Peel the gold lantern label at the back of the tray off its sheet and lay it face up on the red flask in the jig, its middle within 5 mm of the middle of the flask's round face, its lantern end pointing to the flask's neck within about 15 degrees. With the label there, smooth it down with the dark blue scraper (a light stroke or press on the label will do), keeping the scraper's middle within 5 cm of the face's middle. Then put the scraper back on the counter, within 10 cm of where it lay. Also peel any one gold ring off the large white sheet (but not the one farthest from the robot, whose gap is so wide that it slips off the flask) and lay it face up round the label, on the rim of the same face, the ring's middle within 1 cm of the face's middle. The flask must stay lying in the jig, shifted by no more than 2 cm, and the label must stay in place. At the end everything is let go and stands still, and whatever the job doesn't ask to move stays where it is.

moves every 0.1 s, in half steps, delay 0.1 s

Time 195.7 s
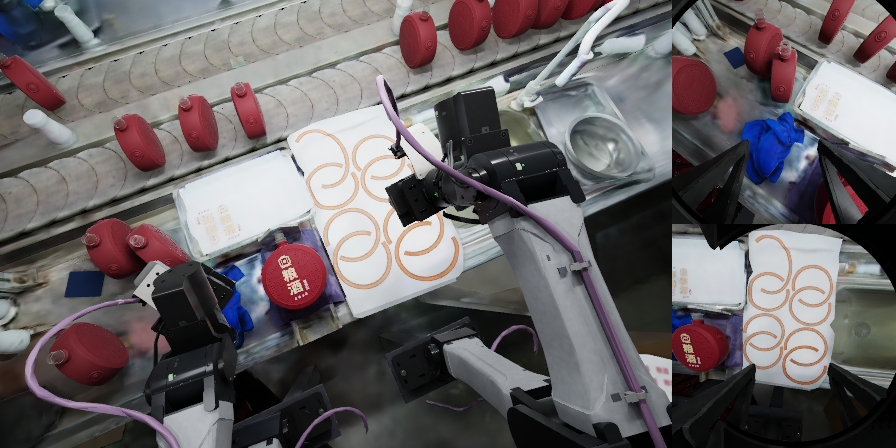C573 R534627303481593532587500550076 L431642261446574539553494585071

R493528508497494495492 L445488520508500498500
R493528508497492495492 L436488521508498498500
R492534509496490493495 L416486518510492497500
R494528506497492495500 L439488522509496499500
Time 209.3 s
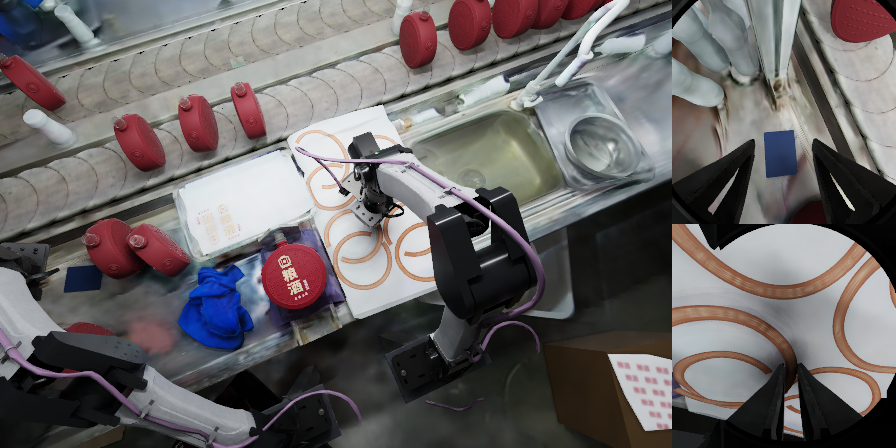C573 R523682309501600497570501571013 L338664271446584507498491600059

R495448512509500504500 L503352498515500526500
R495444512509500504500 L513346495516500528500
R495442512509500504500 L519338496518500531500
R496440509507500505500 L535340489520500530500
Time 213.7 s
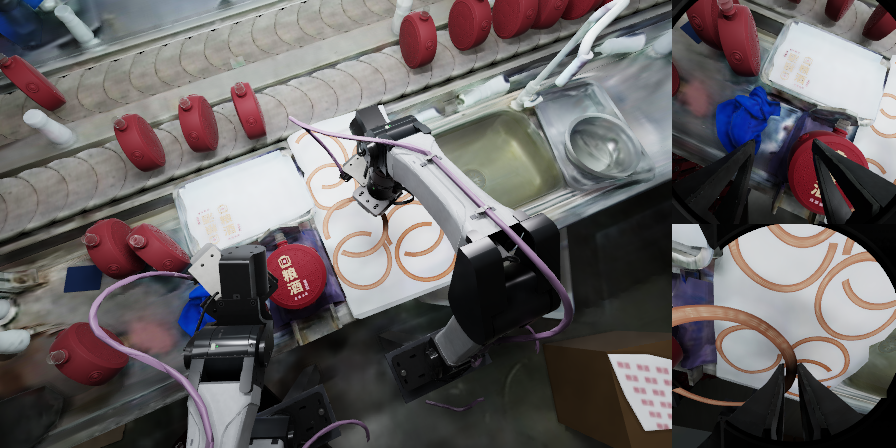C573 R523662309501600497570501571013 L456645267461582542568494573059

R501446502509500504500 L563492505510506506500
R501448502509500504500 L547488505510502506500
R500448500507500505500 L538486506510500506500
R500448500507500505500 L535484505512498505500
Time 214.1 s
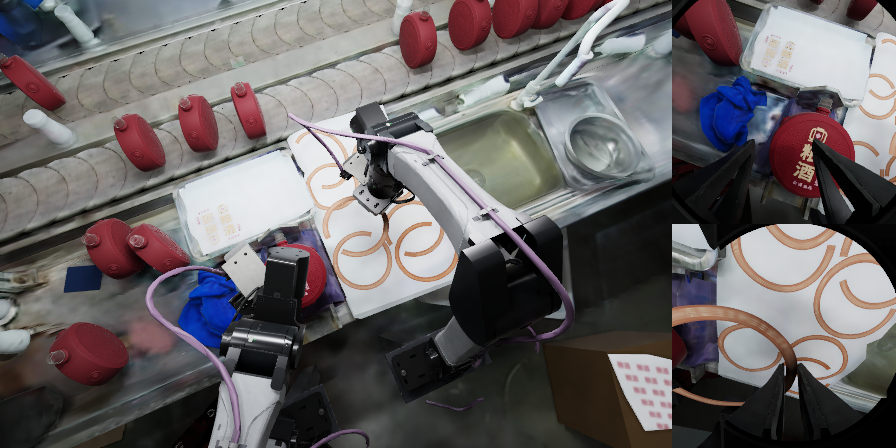C573 R524660309501600497570501571013 L467649268464583543573496568059

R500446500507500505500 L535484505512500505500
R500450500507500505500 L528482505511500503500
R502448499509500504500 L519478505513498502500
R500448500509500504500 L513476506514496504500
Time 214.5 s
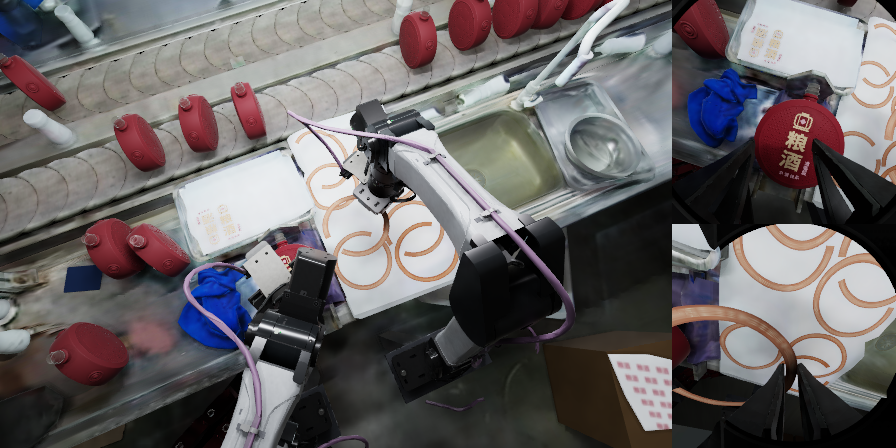C573 R524658309501600497570501571013 L474651268466583544576497565059

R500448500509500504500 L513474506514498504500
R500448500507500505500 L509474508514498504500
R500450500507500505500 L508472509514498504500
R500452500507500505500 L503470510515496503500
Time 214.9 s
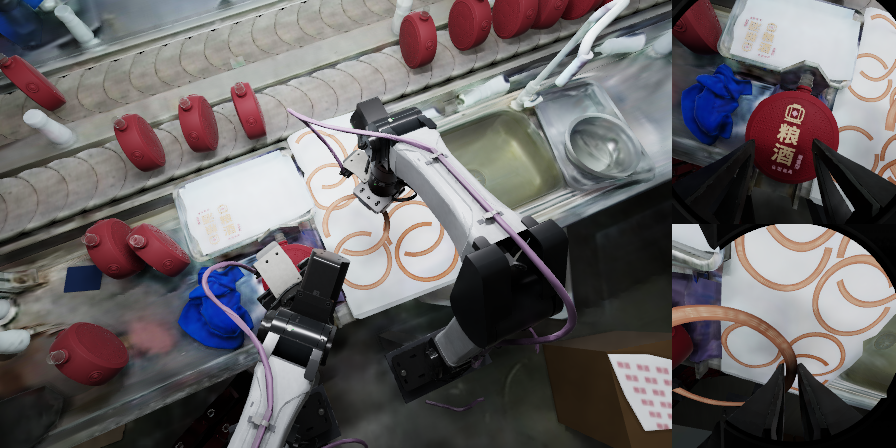C573 R524657309501600497570501571013 L478653268467584543577498563059

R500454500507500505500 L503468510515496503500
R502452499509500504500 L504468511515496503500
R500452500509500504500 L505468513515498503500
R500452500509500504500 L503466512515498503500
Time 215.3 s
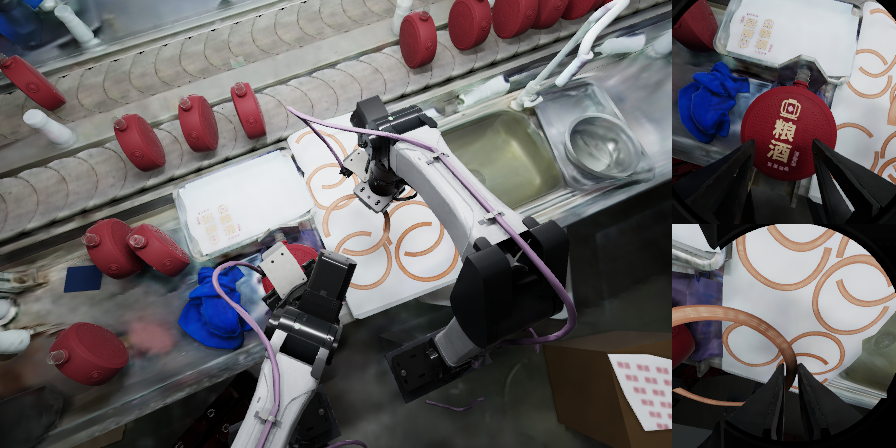C573 R524656309501600497570501571013 L480654268467584543578498563059

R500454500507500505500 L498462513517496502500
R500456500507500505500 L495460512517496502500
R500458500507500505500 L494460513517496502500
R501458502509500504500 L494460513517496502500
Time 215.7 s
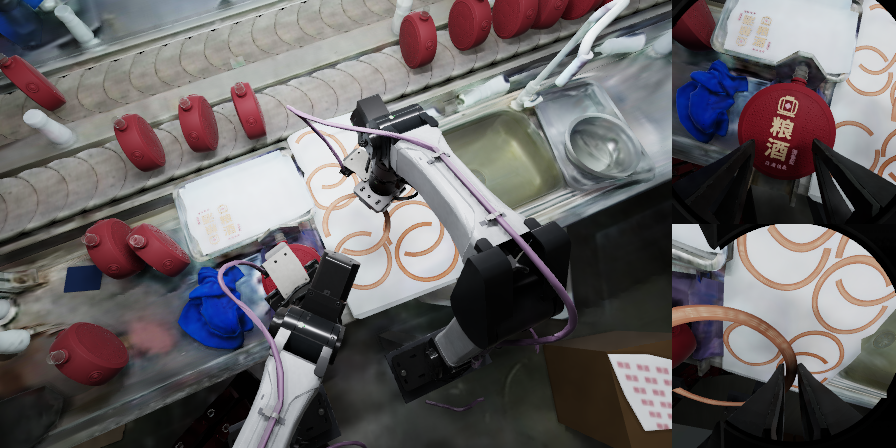C573 R524655309501600497570501571013 L480654268467584543578498563059

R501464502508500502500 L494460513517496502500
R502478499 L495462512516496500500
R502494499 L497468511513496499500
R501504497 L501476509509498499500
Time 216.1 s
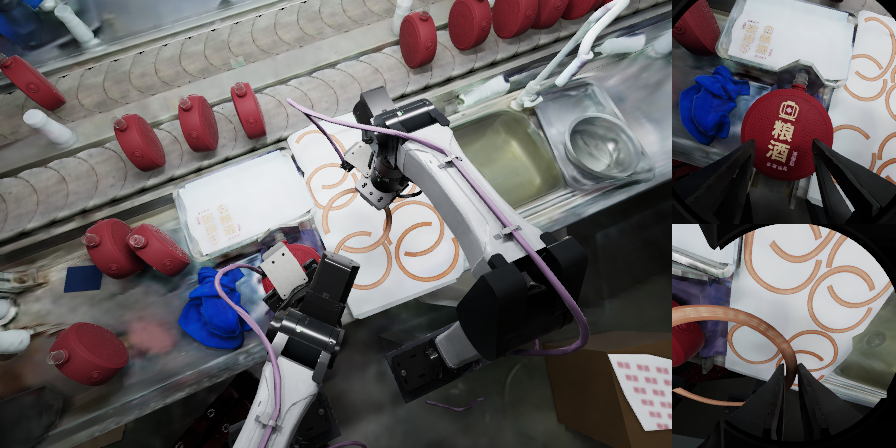C573 R524650309499600502570499571013 L479651268466581547577496564059

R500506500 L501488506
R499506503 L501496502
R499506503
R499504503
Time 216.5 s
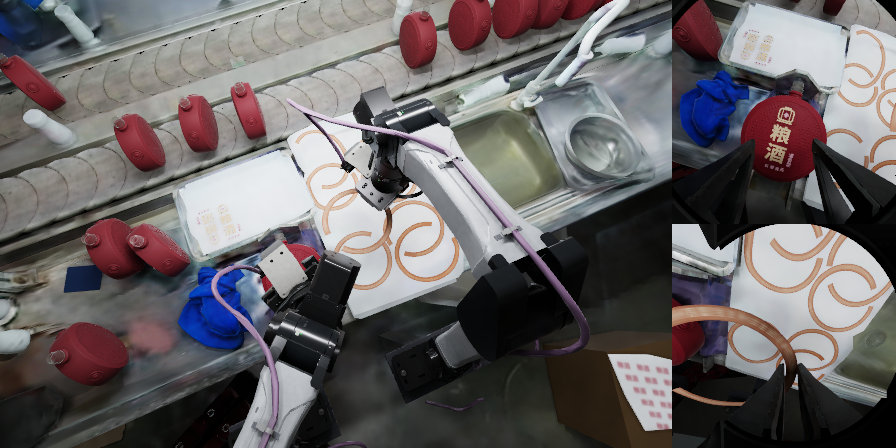C573 R524650309500600501570499571013 L479649269465580549577494564059

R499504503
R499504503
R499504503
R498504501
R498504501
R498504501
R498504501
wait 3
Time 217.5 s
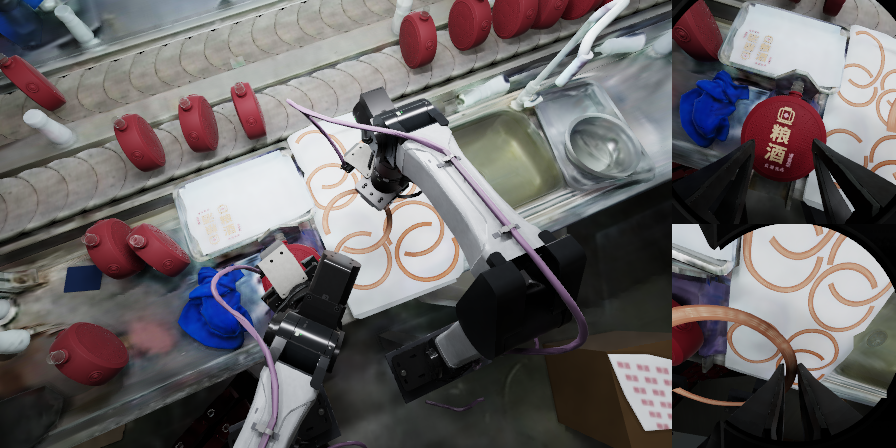C573 R524650309500600501570499571013 L478649269465580549576494565059

hold
L476496498500494500500
L453490495502490499500
L428486491502484499500
L416486486502484499500
L417494483498486501500
L445506485496494500500
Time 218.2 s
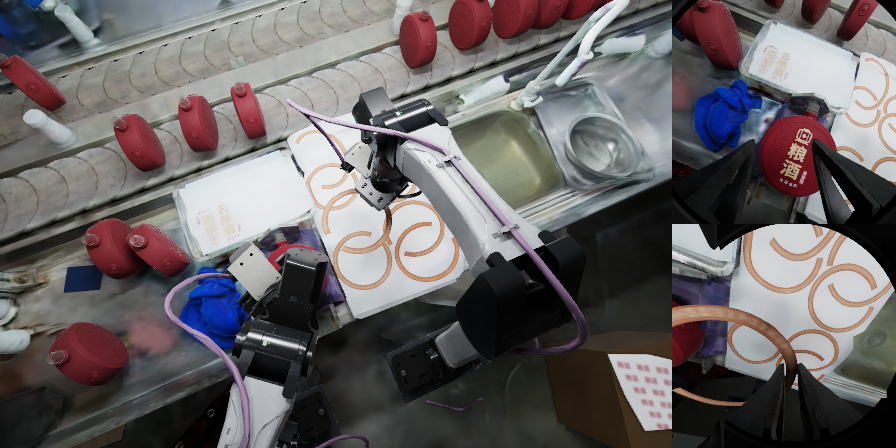C573 R523650309500600501570499571013 L465644269459578548567490573059

L448510486493494500514
L442510487495494499500
L422504485497488499496
L448504490497494499495
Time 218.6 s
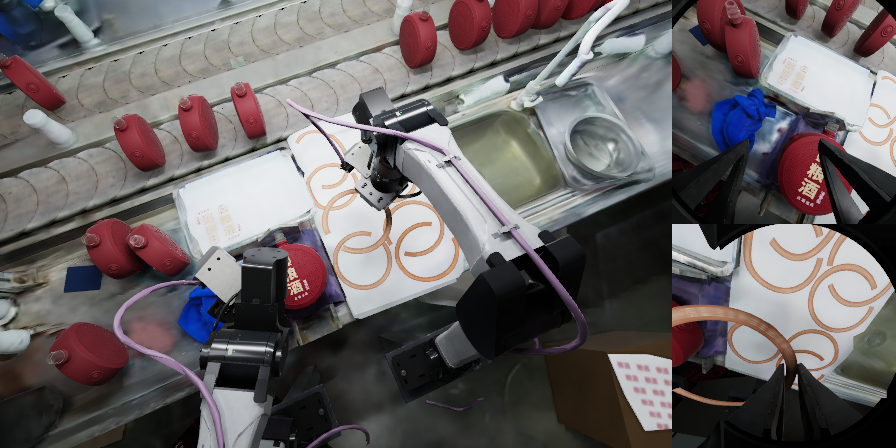C573 R523650309500600501570499571013 L454642266455578544560490579068

L450504494497496499500
L444504495499494498500
L423496494501488497500
L447496500502494499500
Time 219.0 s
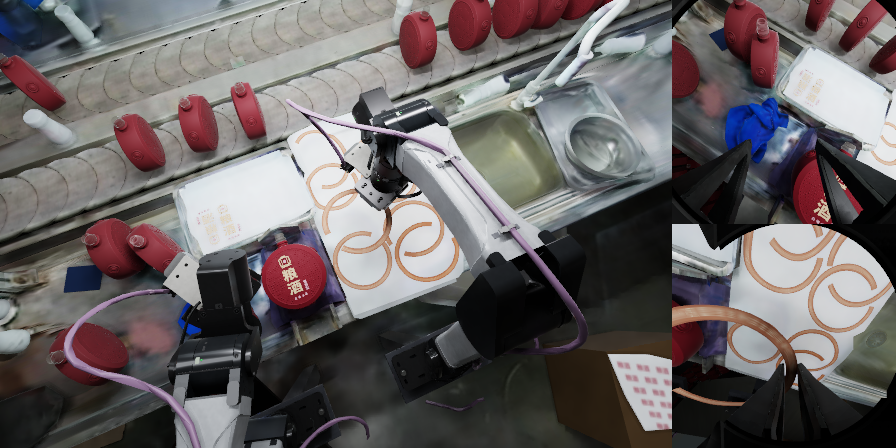C573 R523650309500600501570499571013 L443641264451578540553490584066

L449492508503496498507
L442490512503494498507
L420488509505488497500
L442492512504494500500
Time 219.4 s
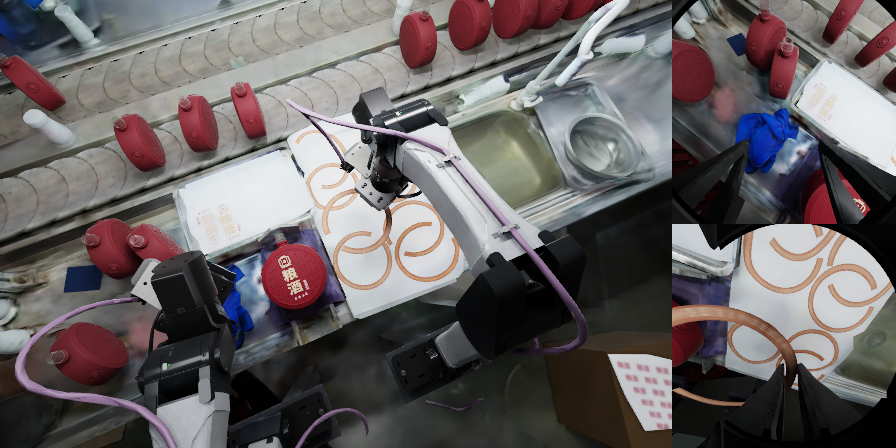C573 R523650309500600501570499571013 L433640262449578536545489589073

L444494516504496500500
L438494517504494500500
L417492516506488499500
L437494515506494499500
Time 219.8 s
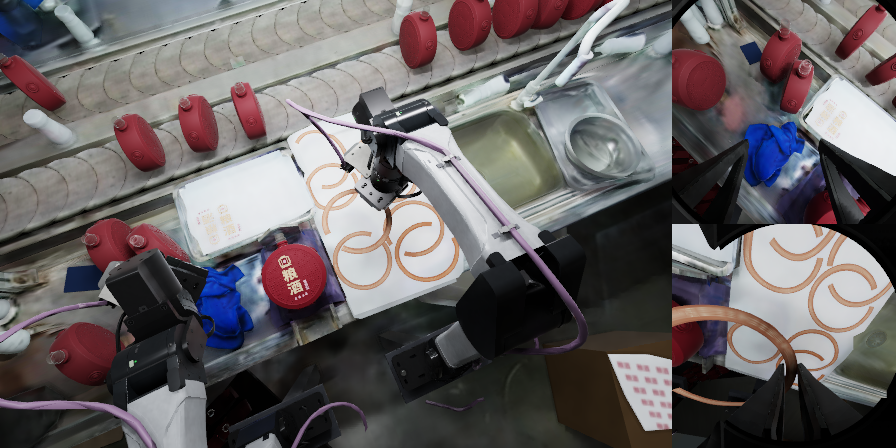C573 R523650309500600501570499571013 L422639262446578532538488592073

L439496519507494500500
L434496522507494500500
L412496520507488500500
L433496520507492500500
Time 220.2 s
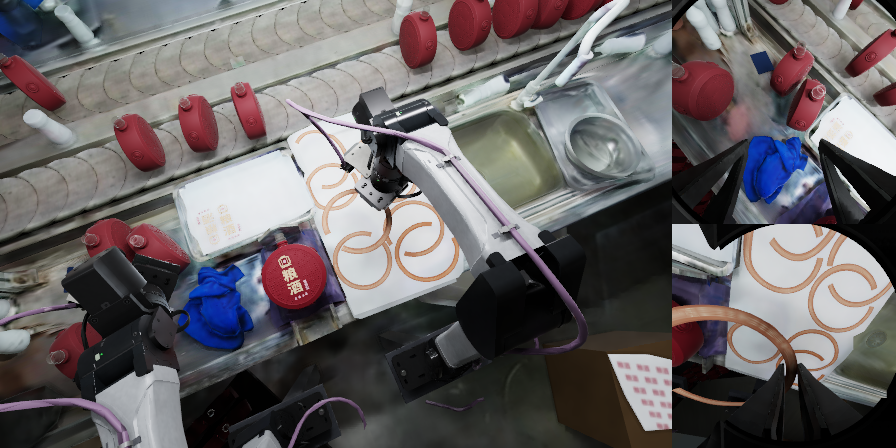C573 R523650309500600501570499571013 L411638262444577529530486594073

L436498521507492500500
L430498522507490500500
L411500521507486500500
L432502518506490499500
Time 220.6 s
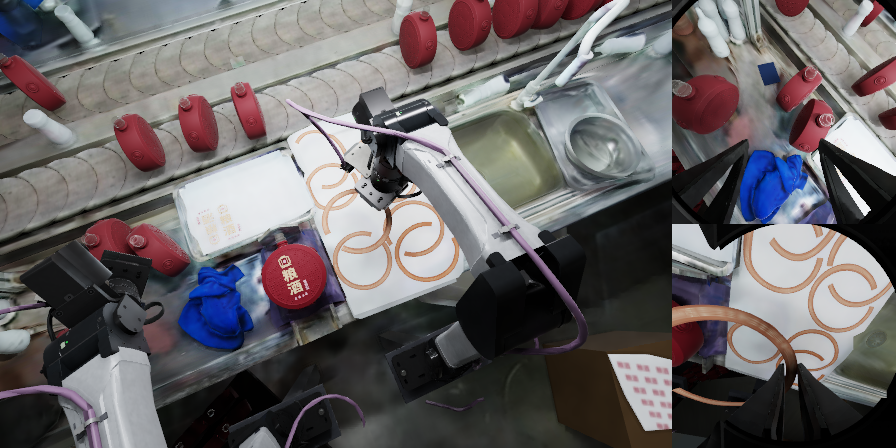C573 R523650309500600501570499571013 L400637263441576526522484596073

L434502517506490499500
L429502518507488500500
L410504517507484500500
L434510513506488499500
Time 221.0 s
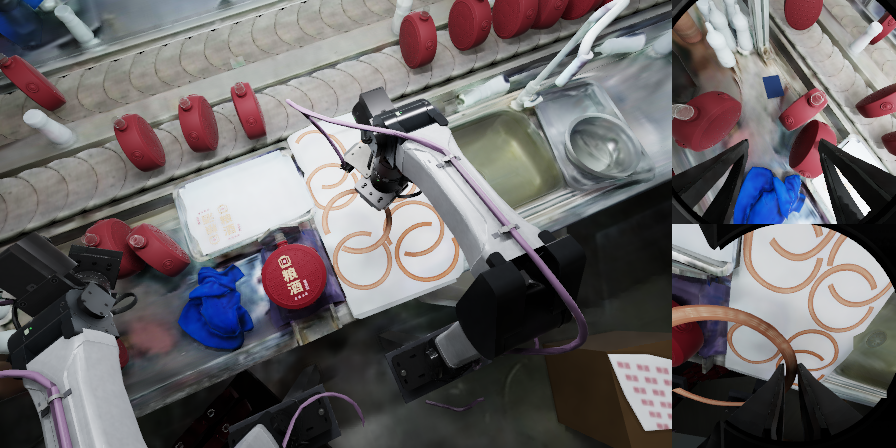C573 R523650309500600501570499571013 L389637265439576523516483597073

L432508514506486499500
L427506514508484498500
L414504515508482498500
L410518508505480497500
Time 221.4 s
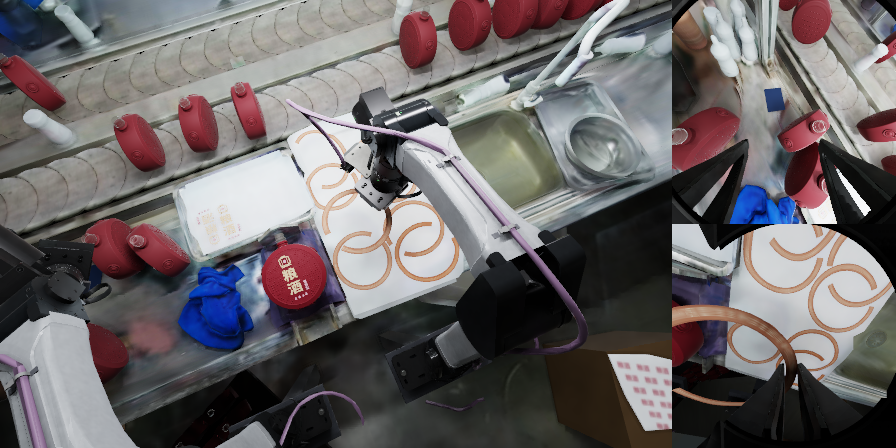C573 R523650309500600501570499571013 L377635267436574521508479598073

L413530506504478495500
L424534504503480494500
L427544505499482491500
L426552503497484490500
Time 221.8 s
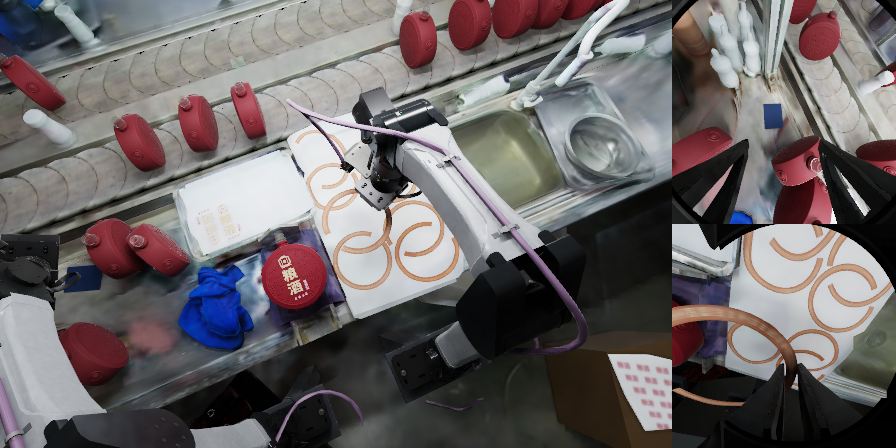C573 R523650309500600501570499571013 L364637269435574517499477597073

L439550503495488491500
L445566501491490489500
L450578501489492485500
L455570503490494487500
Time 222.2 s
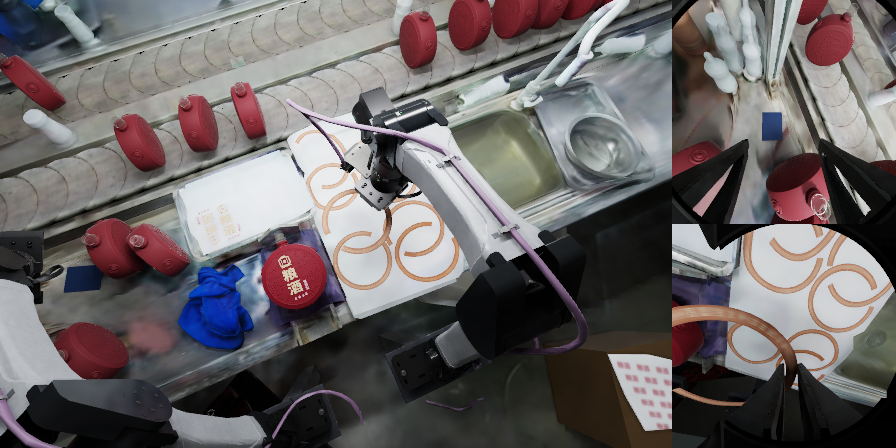C573 R523650309500600501570499571013 L354642272437576513494478597073

L457584502488494484500
L459590501487496482500
L466578501489496485500
L475592496487496482500
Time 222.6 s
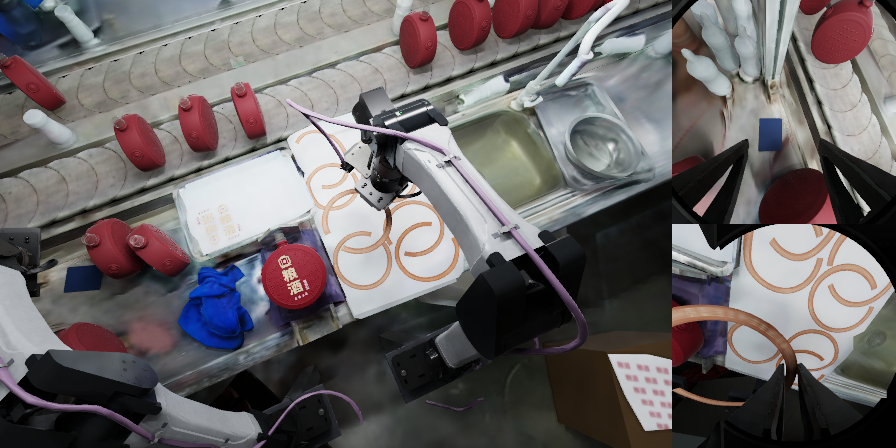C573 R523650309500600501570499571013 L346651274440579510491481598073

L483604494485498478500
L483588494488498484500
L495600487486498480500
L506602483483498478500
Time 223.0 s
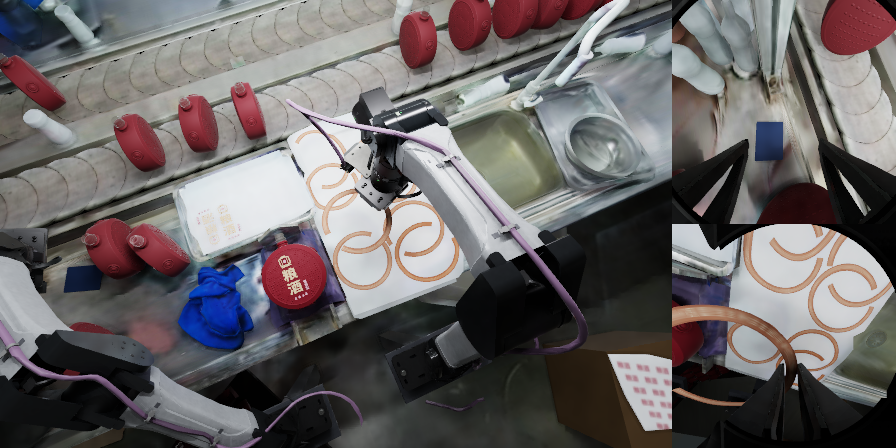C573 R523650309500600501570499571013 L344661275445583505489487599073

L504588486486498480500
L507586484487500482500
L511582482487500482500
L509574483488500484500
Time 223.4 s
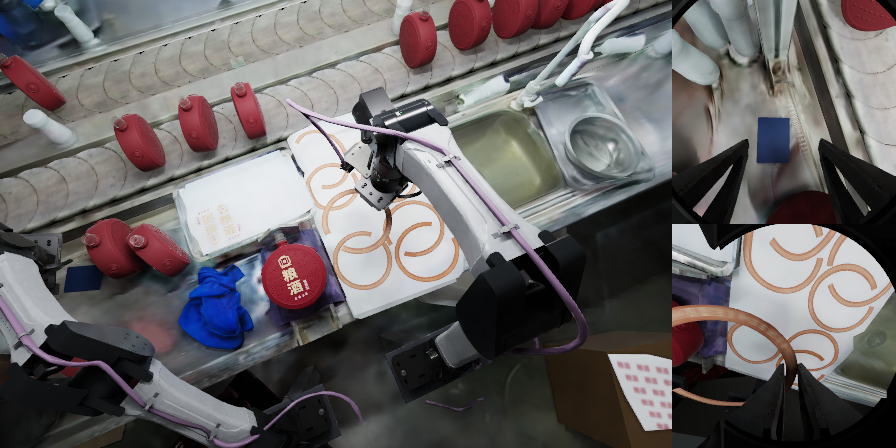C573 R523650309500600501570499571013 L344669274450587502489492599073

L505568485489498485500
L507564484490498487500
L507558484490498487500
L507556484491500489500
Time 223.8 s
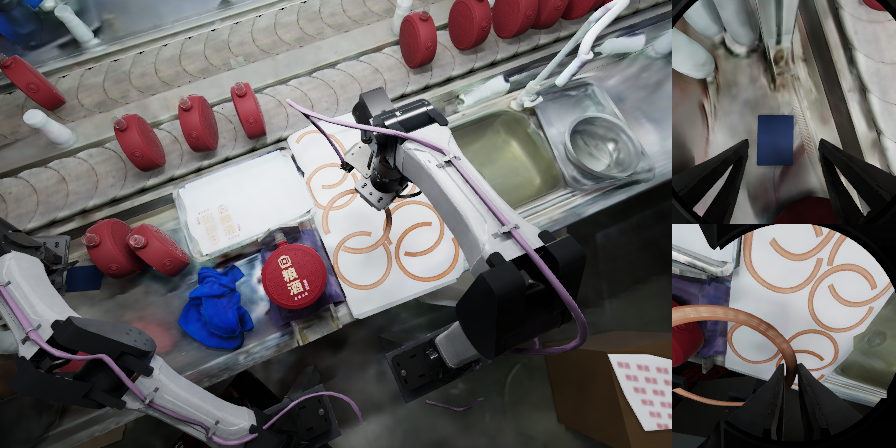C573 R523650309500600501570499571013 L345673274453588499488495599073

L505558485491500489500
L507554484491500489500
L507556484491498489500
L507556484491498489500
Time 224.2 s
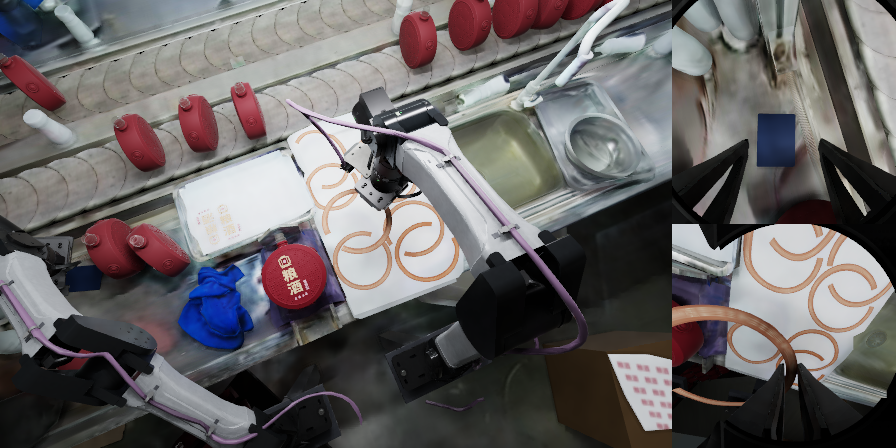C573 R523650309500600501570499571013 L345675274455589498488496599073

L505550485492498491500
L505544485492500491500
L505542485493500492500
L504538486493500492500
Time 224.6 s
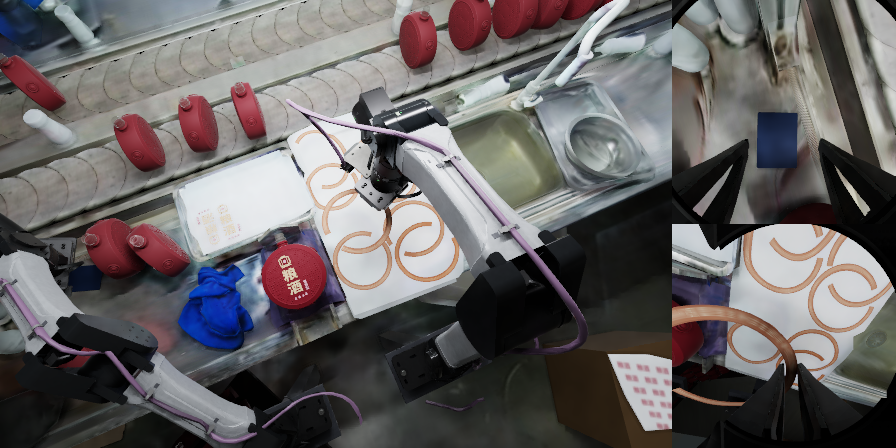C573 R523650309500600501570499571013 L345677274456590498488497599073

L504540486495498491500
L504538486495498491500
L506536487496498493500
L506526490497500495500
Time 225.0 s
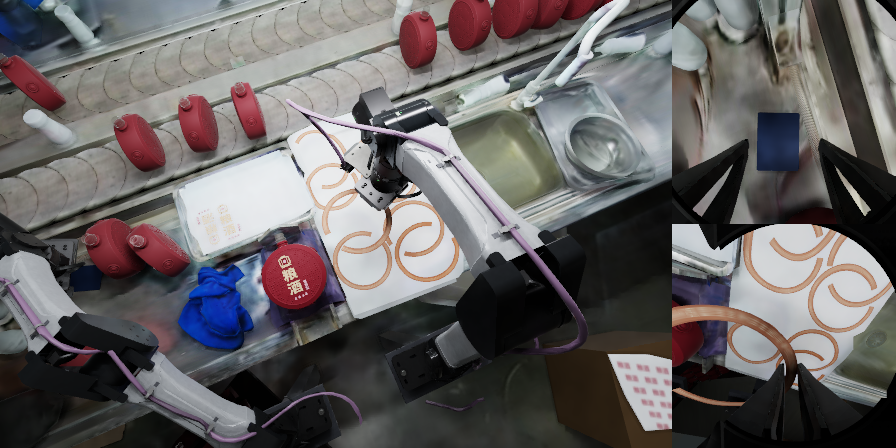C573 R523650309500600501570499571013 L345680273457590496488499599073

L504512495
hold
L498498504
L499498503
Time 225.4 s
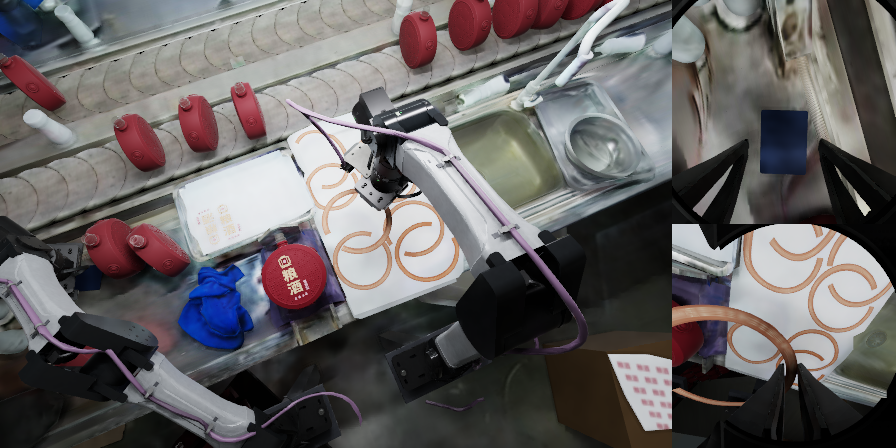C573 R523650309500600501570499571013 L346682272459591495487500599073

L499496503
L499496503
L498492504
L498490504
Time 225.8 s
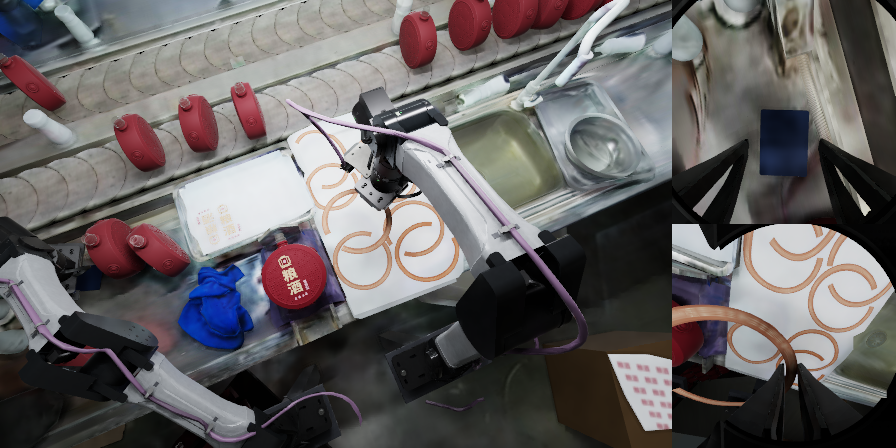C573 R523650309500600501570499571013 L346683272459591495488500599073

L498490504
L498490504
L499492503
L499490503
L498490504
L498492501
L498492501
L498492501
L498492501
L498500501499502503500
L498506501
L498512501498504501500
L500516500
L500518500498504501500
L502524499497504499500
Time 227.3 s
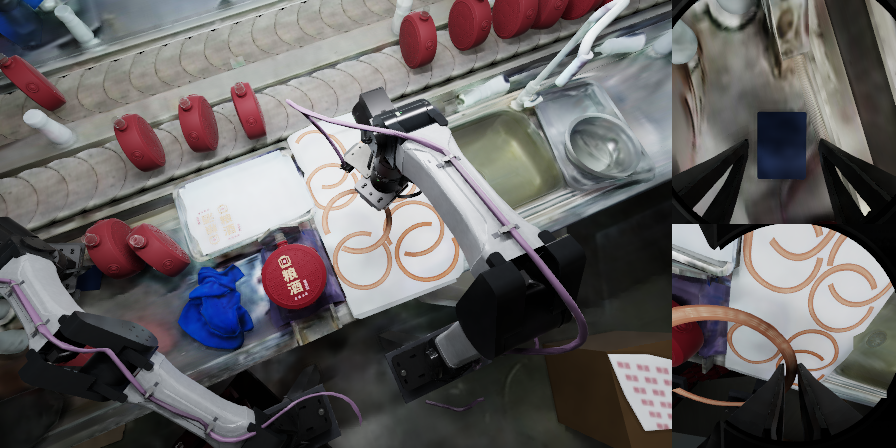C573 R523650309500600501570499571013 L345684272458591496490499599073

L505524497
L502514499
L503514498
L505514497
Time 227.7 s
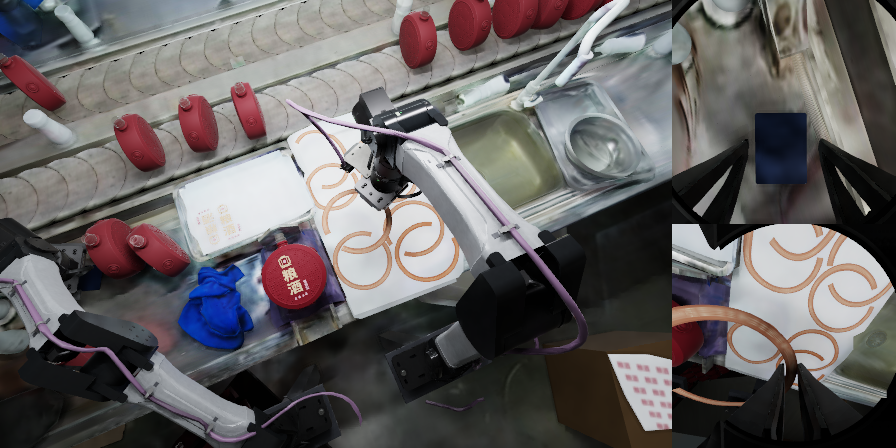C573 R523650309500600501570499571013 L345685272457590496491500600073

L505514497
L505514497
L505512497
L505510497
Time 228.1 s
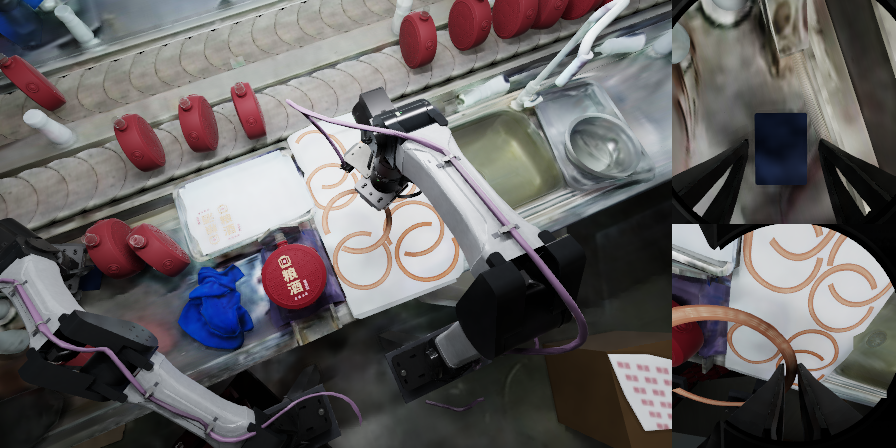C573 R523650309500600501570499571013 L345686272458591496491500600073

L503508498
hold
hold
hold
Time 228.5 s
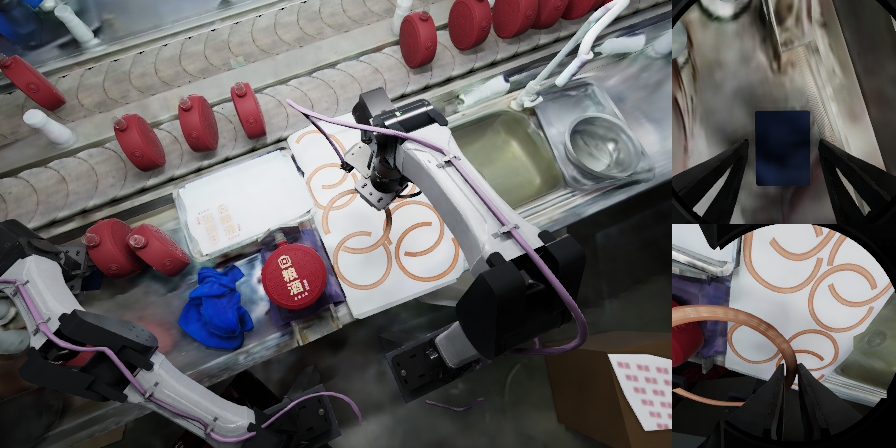C573 R523650309500600501570499571013 L346687272459591496491501600073

L500506500499502503500
L498514501
L497520499
L496512500
L496514500
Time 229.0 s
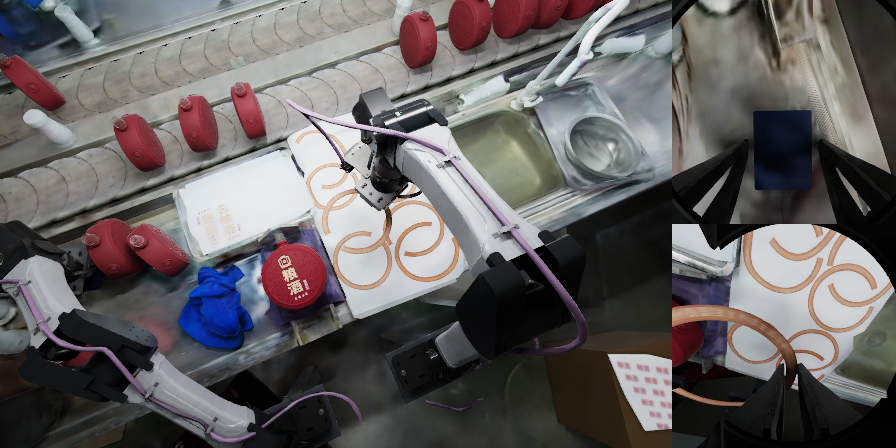C573 R523650309500600501570499571013 L345688272457590496492500600073

L499516498497502499495
L501516497497500499495
L501516497499500498495
L501516497498500497495
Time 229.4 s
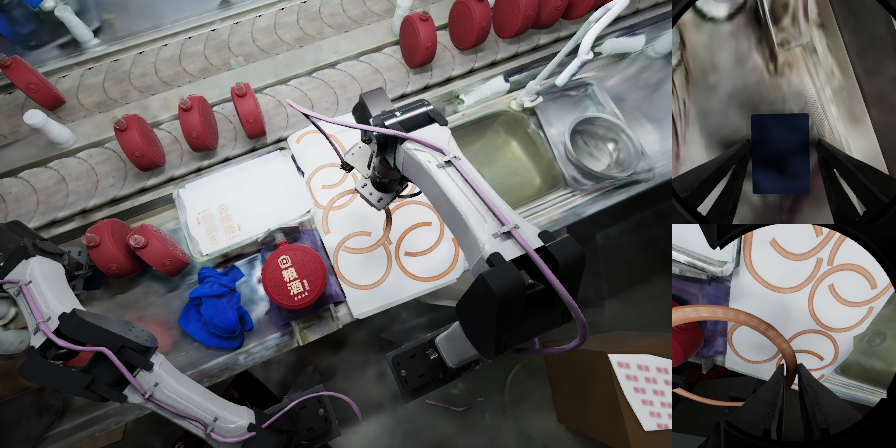C573 R523650309500600501570499571013 L345688272457590497492500600068

L502516496498500497495
L502518496498500497495
L502516496498500497495
L502516496498500497495
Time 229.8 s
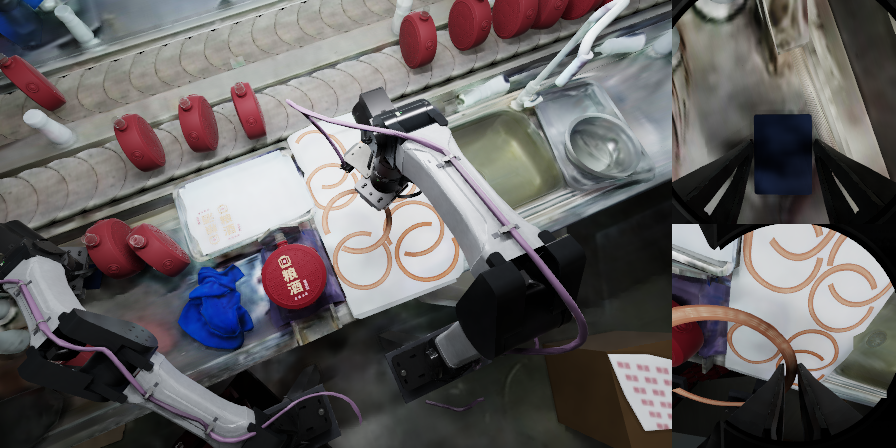C573 R523650309500600501570499571013 L345688272457590497492500600061

L502516496498500497495
L502516496499500498495
L502516496499500498495
L502516496499500498508
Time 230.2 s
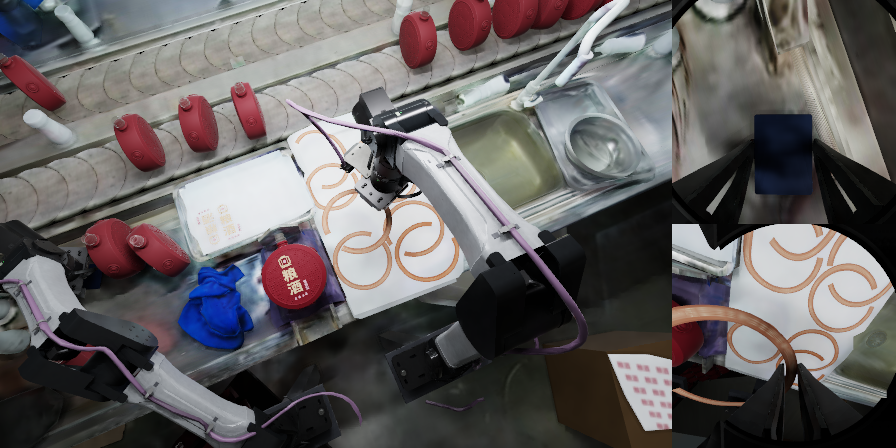C573 R523650309500600501570499571013 L345688272457590497492500600061

L501516497
L500518496
L500518496
L500500500
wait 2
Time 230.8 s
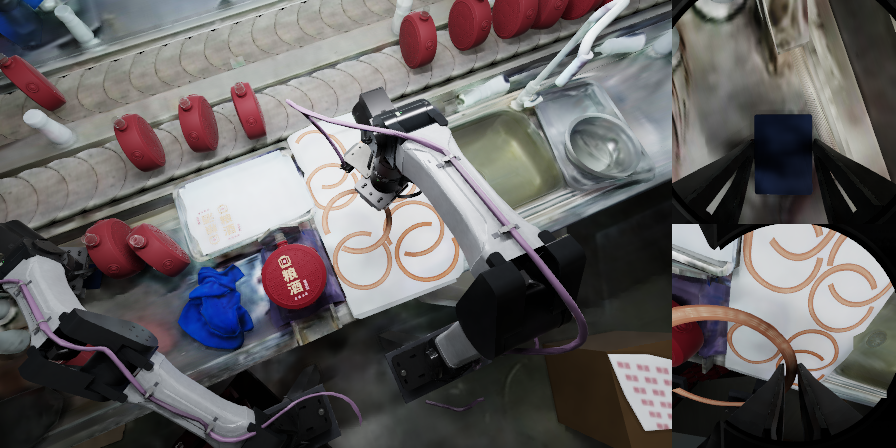C573 R523650309500600501570499571013 L345688272457590496492500600061

hold
hold
hold
hold
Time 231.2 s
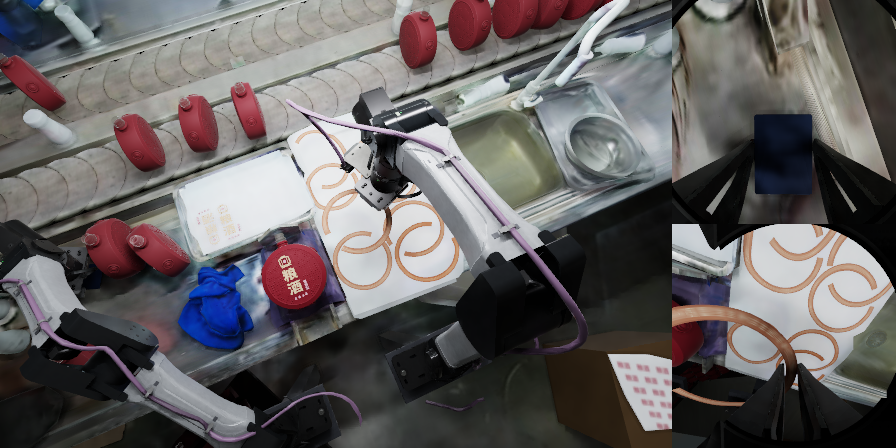C573 R523650309500600501570499571013 L345688272457590496492501600061

hold
L498494501501500502500
L497486502502500503500
L495476503503500505500
L493464504504500507500
L491450505508500509500
L488438507509500511500
L489438509509500511500
L489438509506500510500
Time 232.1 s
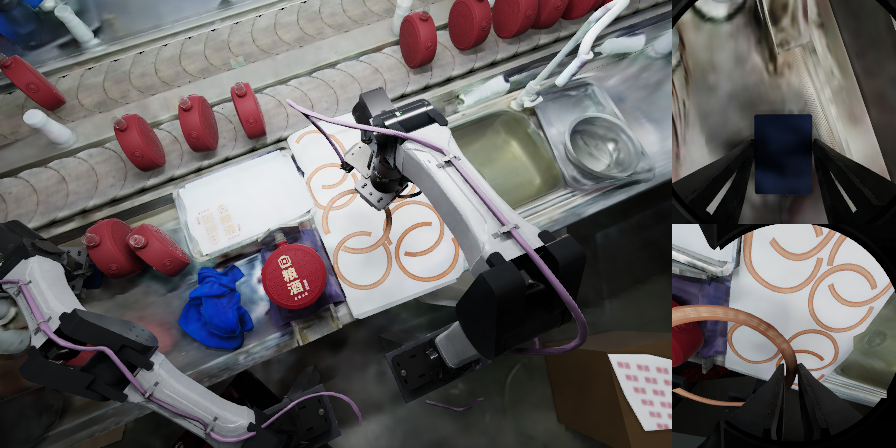C573 R523650309500600501570499571013 L345688272457590497492500600061

L489438509506500510500
L488438507506500510500
L488438507506500510500
L489438509506500510500
L491440508506500510500
L490442506506500510500
L491452505505500509500
L497478502
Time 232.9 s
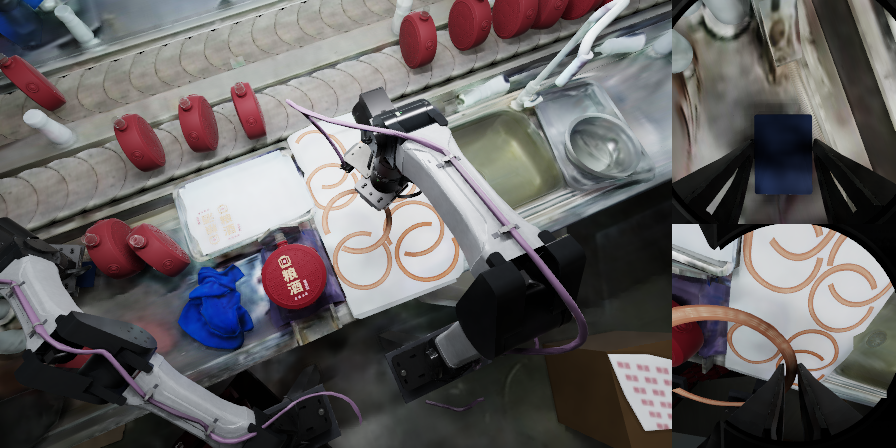C573 R523650309500600501570499571013 L343679274453588500493496600061

L502508499
L506526494
L504524495
L503520498
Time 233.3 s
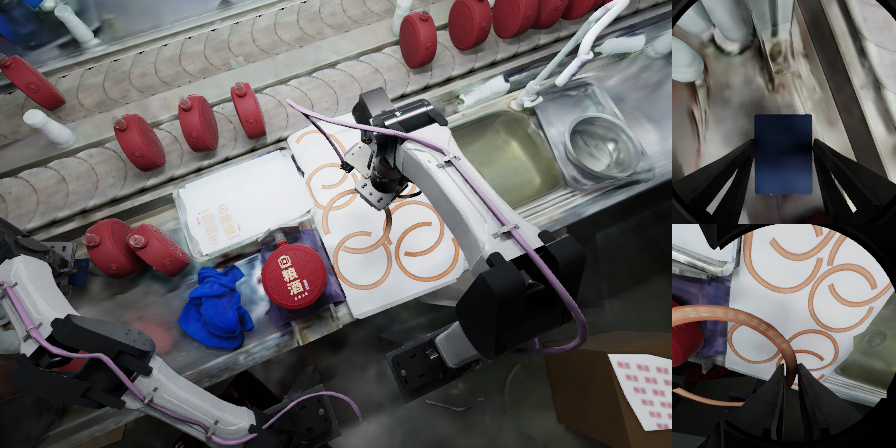C573 R523650309500600501570499571013 L343679273453588500493496600061

L500514500
L500514500
L500514500
L500512500
L502512499
L500512500
L500508500
